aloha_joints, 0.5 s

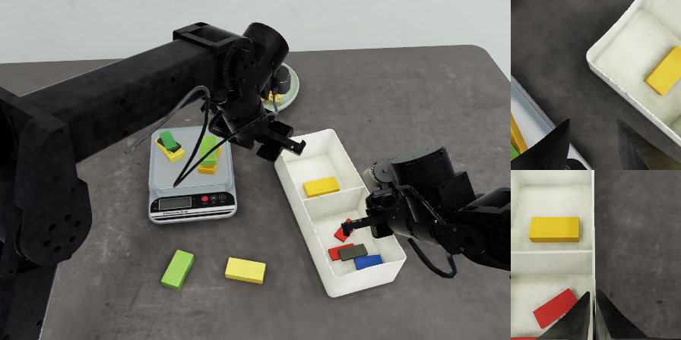R joints 27 71 28 -3 11 11, 301 -196 60, 67 12 -74, 18 -98 0, 5. L joints -39 125 115 -55 -1 0, 406 -25 102, 28 -23 -93, -64 -77 0, 36. Camera -73 29 609, 65 -6 -76, -10 -100 0
[-0.675, 2.186, 2.000, -0.965, -0.017, 0.009, 0.41, 0.470, 1.237, 0.491, -0.049, 0.193, 0.186, 0.05]

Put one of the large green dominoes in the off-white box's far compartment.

[-0.575, 2.150, 2.037, -1.119, -0.192, -0.491, 0.40, 0.470, 1.237, 0.491, -0.049, 0.193, 0.186, 0.00]
